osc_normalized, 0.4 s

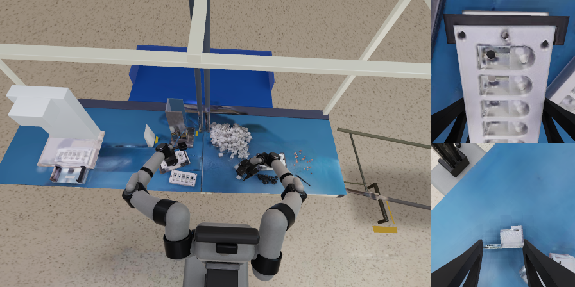R 419 -111 22, -36 39 -85, 72 69 1, 44. L 490 302 52, 5 -13 -99, -89 -45 2, 76. Camera -99 39 1352, 48 1 -88, 6 -100 2

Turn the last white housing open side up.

[-0.016, -0.004, -0.014, -0.002, 0.006, 0.012, -0.26, 0.000, 0.000, 0.000, 0.000, 0.000, 0.000, -0.38]
